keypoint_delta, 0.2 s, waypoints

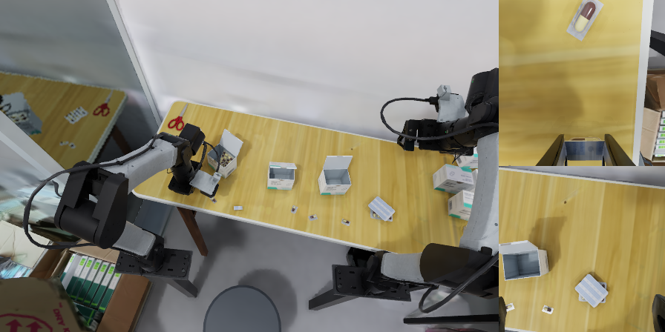R 426 552 396, 2 89 46, 100 2 -8, 98. L -165 812 396, 2 100 5, -30 6 -95, 25. Camera 862, 2 86 51, 100 -2 0

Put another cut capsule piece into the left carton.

R500500500 L506434508540500522504496516
